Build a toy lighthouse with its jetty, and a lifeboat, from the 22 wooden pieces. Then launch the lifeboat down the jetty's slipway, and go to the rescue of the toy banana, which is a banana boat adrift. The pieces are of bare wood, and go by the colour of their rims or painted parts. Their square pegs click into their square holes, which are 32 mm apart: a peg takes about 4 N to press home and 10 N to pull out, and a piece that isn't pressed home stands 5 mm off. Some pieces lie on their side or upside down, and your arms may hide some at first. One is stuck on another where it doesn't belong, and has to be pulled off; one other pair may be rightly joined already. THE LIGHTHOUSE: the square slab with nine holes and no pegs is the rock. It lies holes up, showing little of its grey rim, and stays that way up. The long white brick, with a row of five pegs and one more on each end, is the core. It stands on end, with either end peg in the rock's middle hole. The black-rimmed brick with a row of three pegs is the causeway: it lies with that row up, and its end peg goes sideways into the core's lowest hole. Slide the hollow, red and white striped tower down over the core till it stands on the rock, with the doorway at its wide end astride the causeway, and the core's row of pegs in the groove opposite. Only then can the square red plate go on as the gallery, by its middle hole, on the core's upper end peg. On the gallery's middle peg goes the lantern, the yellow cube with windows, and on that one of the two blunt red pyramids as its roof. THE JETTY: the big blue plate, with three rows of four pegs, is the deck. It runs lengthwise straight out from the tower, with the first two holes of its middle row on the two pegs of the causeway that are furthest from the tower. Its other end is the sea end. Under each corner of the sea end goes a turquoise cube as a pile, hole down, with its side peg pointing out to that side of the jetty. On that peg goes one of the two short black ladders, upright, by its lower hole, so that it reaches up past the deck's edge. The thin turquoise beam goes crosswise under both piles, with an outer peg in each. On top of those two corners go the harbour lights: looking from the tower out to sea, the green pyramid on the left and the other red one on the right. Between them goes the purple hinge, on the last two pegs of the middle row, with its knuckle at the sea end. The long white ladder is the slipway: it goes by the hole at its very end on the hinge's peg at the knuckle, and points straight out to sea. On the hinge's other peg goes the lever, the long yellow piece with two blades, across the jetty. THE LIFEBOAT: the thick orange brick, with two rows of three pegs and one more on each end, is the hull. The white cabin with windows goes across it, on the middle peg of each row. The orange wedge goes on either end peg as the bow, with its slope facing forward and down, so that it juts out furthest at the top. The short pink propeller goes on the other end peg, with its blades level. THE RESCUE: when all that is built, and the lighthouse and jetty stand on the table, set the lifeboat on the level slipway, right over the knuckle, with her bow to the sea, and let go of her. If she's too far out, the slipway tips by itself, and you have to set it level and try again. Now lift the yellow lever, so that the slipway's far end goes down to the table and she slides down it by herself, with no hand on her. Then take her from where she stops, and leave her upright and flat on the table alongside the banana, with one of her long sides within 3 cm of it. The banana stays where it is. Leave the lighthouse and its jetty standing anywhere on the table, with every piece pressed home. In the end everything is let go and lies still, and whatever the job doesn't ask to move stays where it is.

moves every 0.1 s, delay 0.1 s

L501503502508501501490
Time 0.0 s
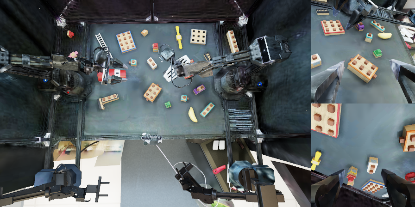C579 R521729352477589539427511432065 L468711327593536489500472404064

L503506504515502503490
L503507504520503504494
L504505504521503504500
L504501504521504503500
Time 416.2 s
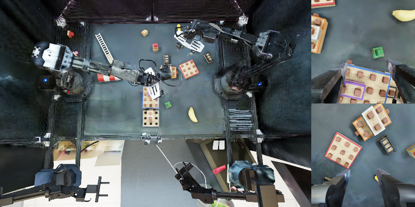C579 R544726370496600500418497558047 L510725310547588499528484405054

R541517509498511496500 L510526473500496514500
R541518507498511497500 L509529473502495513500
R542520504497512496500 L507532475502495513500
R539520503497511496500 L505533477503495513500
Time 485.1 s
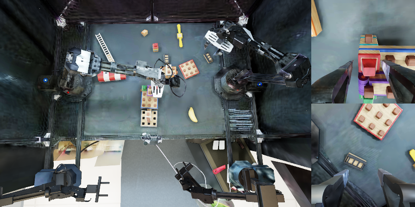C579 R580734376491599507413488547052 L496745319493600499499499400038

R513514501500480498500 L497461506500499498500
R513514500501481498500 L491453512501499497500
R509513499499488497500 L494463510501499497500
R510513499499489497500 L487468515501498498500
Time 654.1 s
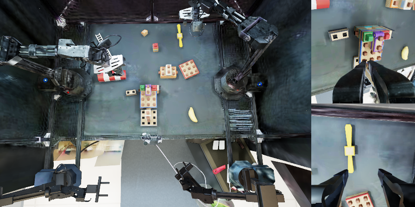C579 R548731414501600503600498509053 L467704327543590494590458514000

R507523504497501501500 L503509500
R507521503497500501500 L502509500
R507518502 L502509500500500503500
R507516500 L502510501
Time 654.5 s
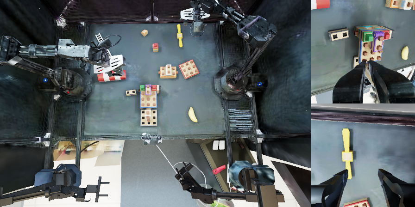C579 R549736416499600503600501509053 L467704327543590494590458514000

R507516499497501500500 L502510501500500503500
R506516499497501500500 L502510500
R506515499497501500500 L502509501
R506514499497501499500 L502510501
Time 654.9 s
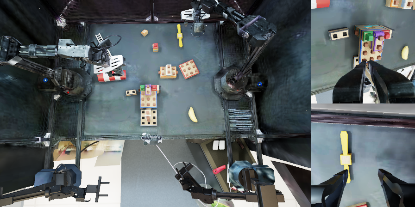C579 R550738418498600504600502508053 L467704327543590494590458514000

R505512497497501499500 L502510501501500503500
R504509497497500499500 L502510501
R504508496497500499500 L502510501501500503500
R504507496497500499500 L502510500
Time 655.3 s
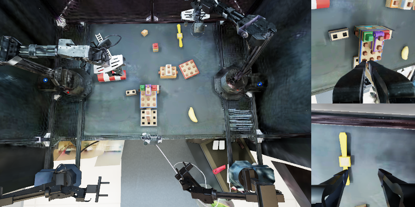C579 R550739418498600504600502508053 L467704327543590494590458514000

R504508496497501499500 L502509501
R503507495497500499500 L503509500
R504507496497500499500 L502510499500501503500
R504507496497501499500 L502509499
R503507496497500499500 L502510500
R504507496497501499500 L503509500
R503507496497500499500 L502510500500500503500
R504508496497500499500 L502509500
R504508496497501499500 L502510501501500503500
R504507495497501499500 L502510501501500503500
R492516496497501498500 L502509501501500503500
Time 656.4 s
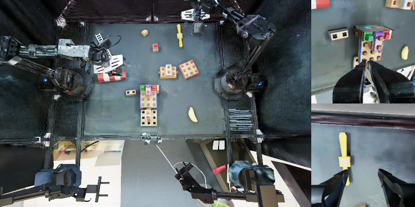C579 R550739418498600504600502508053 L467704327543590494590458514000

R479523497497501498500 L502510500500501503500
R475523497497500498500 L502509500
R473524495497498498500 L502510500500500503500
R476525496497499498500 L502511501501500503500
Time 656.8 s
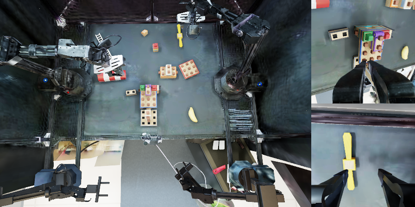C579 R544746418500600502600500508053 L467704327543590494590458514000

R477525496 L503510500500500503500
R485518496 L502509500
R492515497 L502509501500500503500
R497517496 L502509500
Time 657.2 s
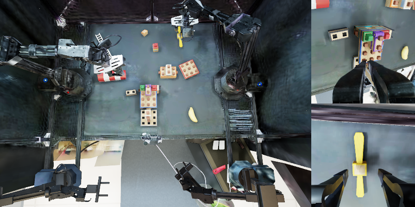C579 R538752417501600501600499508053 L467704327543590494590458514000

R497517496 L502509500
R499518494497501499500 L502510501500500503500
R500516492497500498500 L502510501501500503500
R501515492497500498500 L502509501
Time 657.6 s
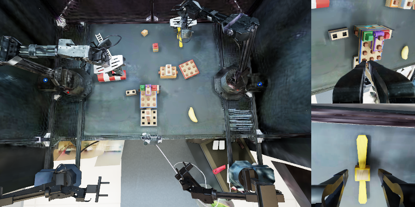C579 R537756418500600502600500508053 L467704327543590494590458514000

R501514493 L502509501501500503500
R502516493497500498500 L502510501500500503500
R502515493 L502510501500500503500
R503513492497500499500 L502509501
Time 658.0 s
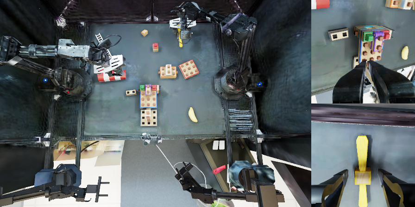C579 R537758418500600502600500508053 L467704327543590494590458514000

R503511492 L502510501501500503500
R503509492 L502509501
R503508492497500498466 L502510501500500503500
R503507493497501499466 L502509501500500503500
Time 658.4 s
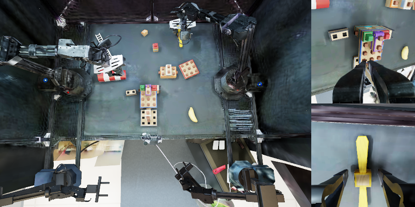C579 R537759418500600502600500508041 L467704327543590494590458514000

R503507493497500499478 L503509501
R502507492497500499490 L502509501
R502506492497500498490 L502509501501500503500
R504507493497500498490 L502510500501500503500
R503507493 L502509501
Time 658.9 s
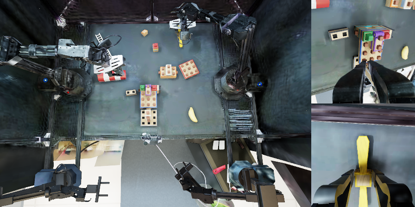C579 R537759418500600502600500508030 L467704327543590494590458514000

R502506493 L502509500501501503500
R502507492497500499490 L502509500500501503500
R503507493 L502510500500500503500
R502507493 L502510500
R503506493 L503509501
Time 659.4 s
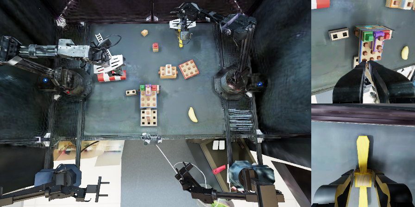C579 R537759418500600502600500508030 L467704327543590494590458514000

R503507492497501498490 L502510501501500503500
R503507492497500498490 L502510500500500503500
R502506492 L502510501501500503500
R502507492 L503509500
R503508492497500498490 L502510500500501503500
R503507492497500498490 L503509500
R503505494 L503509500
R502507493 L502510501500500503500
R502506494 L502509501501500503500
R502505494 L502510501501500503500
R503506494 L503510501
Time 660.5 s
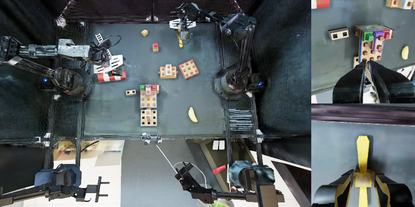C579 R537759418500600502600500508030 L467704327543590494590458514000

R502507493 L502509500
R502505495 L502509500
R502506493 L502510500
R502505494 L502510500500500503500
R503507494 L502509500
R502506494 L502509500
R503506493 L502509500
R502506494 L502510500
R501495495498500499490 L488506498504503505500
R500485496499500500490 L473502495508506507500
R497477497 L468501492509508508500
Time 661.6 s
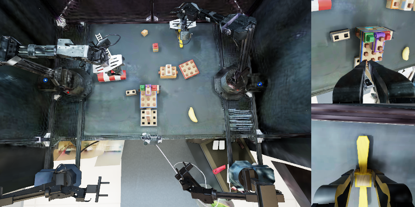C579 R538759417502600500600498508030 L463703327541591496591459510000

R485472493501506501490 L465502494511509509500
R473470488501511502490 L465502501513508509500
R472476485501509501490 L471503503512507508500
R469482482501510501490 L480508503513507507500
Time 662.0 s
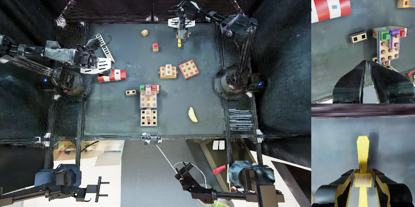C579 R532752414502600500600498498030 L450701326536593504593465497000

R468484480501514501490 L487512503514507507500
R472488481500512501490 L493513503513506507500
R471489478500512501490 L498515501513507507500
R470489477500514500490 L501519501515508508500
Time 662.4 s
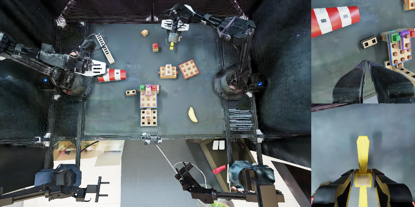C579 R523748407501600500598499482030 L446703327533593514594469485000

R473490479500513500490 L502520500514507508500
R471491474500512500490 L505519498514508507500
R472491473500514501490 L507520498515509506500
R474491475500512501490 L507519498513508506500
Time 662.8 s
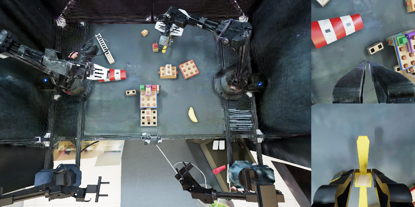C579 R514745399502600500593499464030 L446707327530592525593476473000

R474491472500512500490 L508518496513509505500
R474490471500514500490 L509517496514509504500
R476491473500513500490 L508517495514509505500
R476489470500512501490 L508517494514509504500
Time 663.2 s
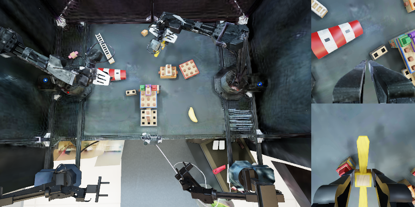C579 R506742390502600500586498449030 L447710325531589533590483461000

R477490468500513501490 L509516494515509504500
R479491470500512501490 L509515494514509504500
R479490468500512501490 L509515492514510503500
R479490466500514500490 L509515493515510503500
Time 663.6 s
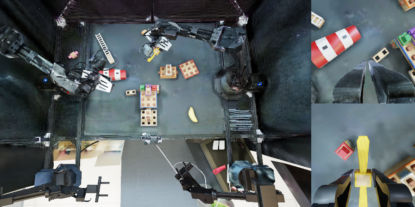C579 R500739380502600500576499435030 L449713324534585541586489451000

R480490468500513501490 L509514492513510502500
R481489465500512501490 L509514491513510502500
R482490464500513501490 L512514490515511501500
R483490467500513501490 L512513489514510501500
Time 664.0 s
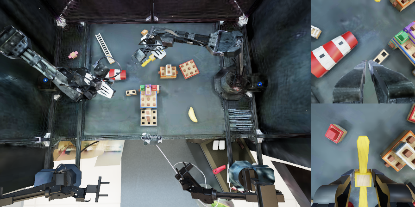C579 R495736369502600500563499423030 L452716321539579547580496440000

R484489464500513501490 L517513485513510500500
R485489462500514501490 L522515483514510500500
R487490466500512501490 L522514483513510500500
R487489463500511501490 L527516480512510499500
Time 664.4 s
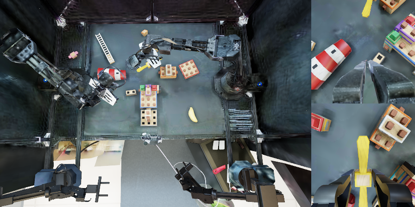C579 R491733357502600500549499413030 L457719317546572552573504431000

R488489462500513501490 L532518478512510498500
R490489463499513501490 L532519477511510498500
R490489461500512501490 L532522477510509499500
R491489460500513501490 L534524478509509499500
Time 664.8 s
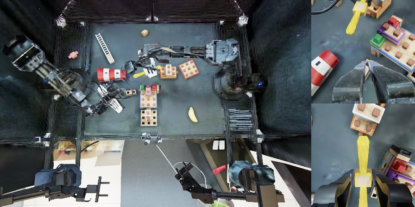C579 R489731345502600500534499406030 L467724311553565554565509425000

R492489461500512501490 L532524480509508500500
R494489461500513501490 L530526481508508500500
R495489462500513502490 L529529482508508500500
R496490463500512501490 L527529483507508500500
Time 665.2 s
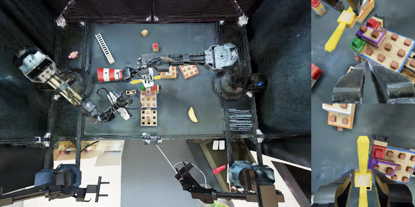C579 R489728332503600500517499401030 L477732304559561553557515419000

R497492474499507501490 L519521490506505500500
R498498479499506501490 L510513496504502501500
R499501482500506501490 L505508499
R499502482500506501490 L504507500
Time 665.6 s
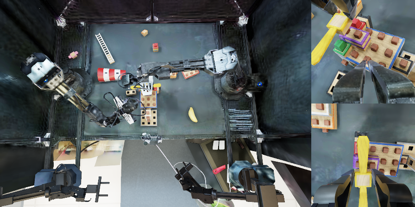C579 R489727324502600499507499400030 L481736301561559552554517417000

R500503482500505501490 L503506501
R500504486500503500490 L502506502
R500506493 L502506501
R501507496 L502507502
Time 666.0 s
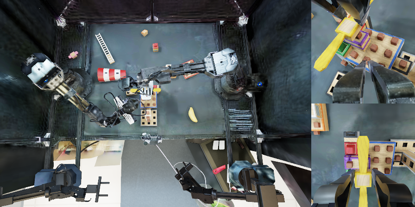C579 R489728319502600499503499400030 L481736301561559552554517417000

R500508499 L502507501
R501510499 L502508502
R501510499 L502506502
R500508499 L502506502
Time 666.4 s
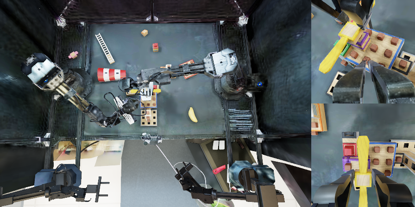C579 R489731319502600499503499400030 L481736301561559552554517417000

R500504498 L502506502
R500502498 L502506502
R501502498 L502506502
R500502498 L502505501
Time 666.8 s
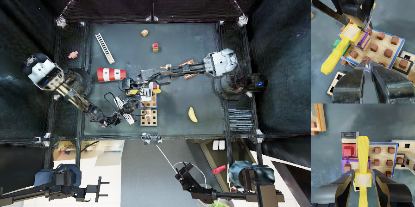C579 R489732319502600499503499400030 L481737301561559553554518418000

L502503501
R501502498 L502502501
L501502500
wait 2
R500501498
hold
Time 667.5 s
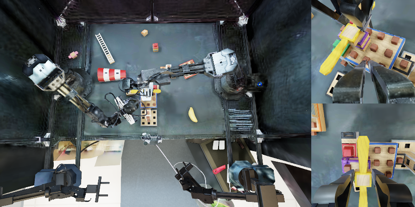C579 R489732319502600499503499400030 L481737301561559553554519418000

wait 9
R500493501500500501490
R499486500499500502490
R501488502
R503488503500501502490
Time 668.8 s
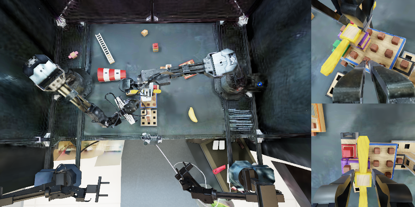C579 R490732319503600499503499400030 L481738302561559554554519418000

R504489505500502503490
R504490504
R504490503
R505490503499501502490
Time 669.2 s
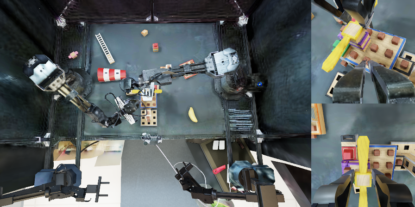C579 R491732319503600499502499400030 L481738302561559554554519418000

R505491502
R502490503
R500489502499501503490
R500491503
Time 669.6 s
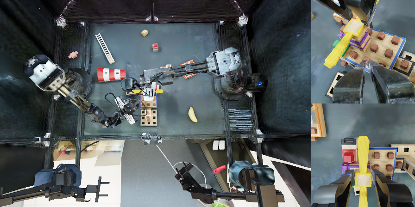C579 R492732319503600499502499400030 L481738302561559554554519418000

R500490503
R500491504
R499490504
R499491503
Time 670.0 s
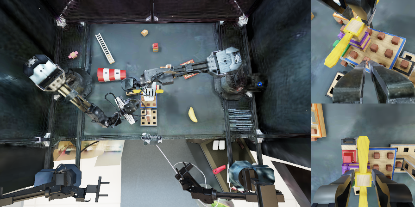C579 R493732319503600499502499400030 L481738302561559554554519418000

R498489504
R499491503
R499490503
R499490503
R499490504
R499491504
R498487504
R497484504499501503490
R498488505500501502490
R497492506
R497495506501502502490
R497495505
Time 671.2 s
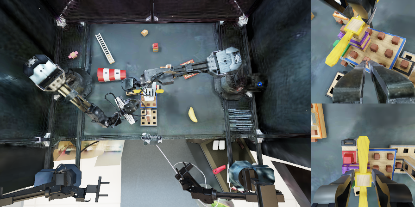C579 R493732320503600499501499400030 L481738302561559554554519418000

R497495505
R499497505
R499499504
R499499503
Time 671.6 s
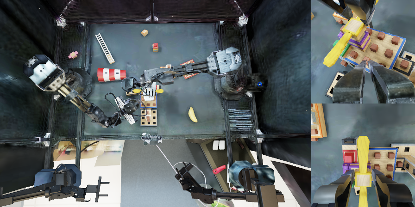C579 R492732320503600500501499400030 L481738302561559554554519418000

R499499503
R499499503
R499501503
R499500504
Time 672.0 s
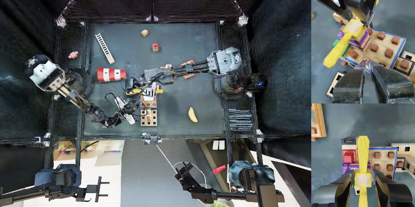C579 R492732320502600499501499400030 L481738302561559554554519418000

R499501505
R500501505
R500500505
R500500505
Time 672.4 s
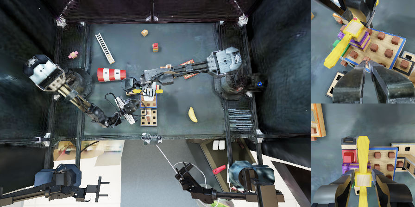C579 R492733320502600499501499400030 L481738302561559554554519418000

R499499505
R499499505
R499499505
R499500504
R499499505
R500499505
R499500505
R499499505
R500499505
R500500505
R499489505500500501490
R498477505500500503490
R497478505499500502490
R497485505
R497492505499500501490
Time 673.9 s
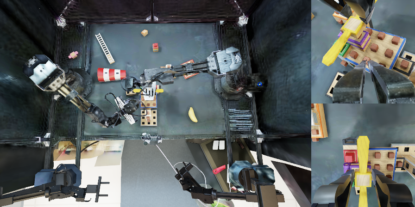C579 R493731320503600500501500400030 L481738302561559554554519418000

R498496502
R498498502
R498498502
R498498502
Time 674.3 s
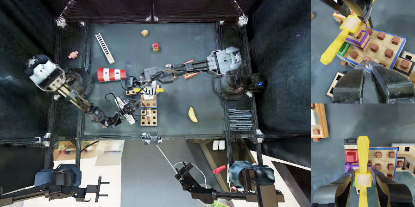C579 R492731321503600499500499400030 L481738302561559554554519418000

R499498503
R499498502
R499498503
R500497502
R499498502
R499497503
R499497503
R499497502
R499498502
R499498503
R499498503
R500497503
R500499501
R501501500498499500490
R500501500
R500501501
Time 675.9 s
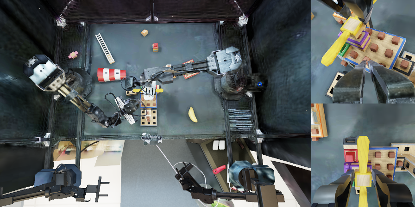C579 R492731320503600498501498400030 L481738302561559554554519418000

R500501503
R499501503
R500502503
R500502504
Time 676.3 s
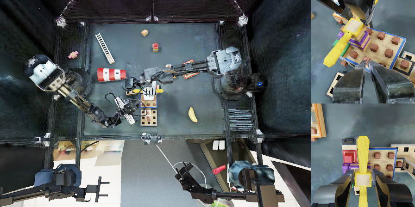C579 R492732320503600498501498400030 L481738302561559554554519418000

R500502502
R500502503
R500504504
R500503505501500500490
